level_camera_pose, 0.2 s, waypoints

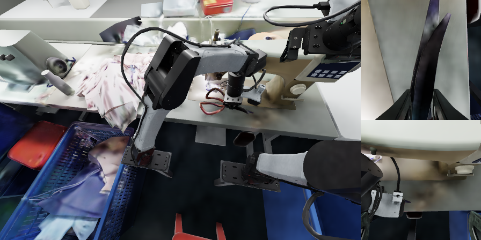R 316 244 312, 10 88 47, 98 -2 -17, 98. L 199 490 338, 17 98 -3, -30 2 -95, 24. Camera 556, -6 87 48, 100 7 0
R579561328510588547598498483098 L550623334517598497470502405024

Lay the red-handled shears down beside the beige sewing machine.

L552634334514599495470500405000
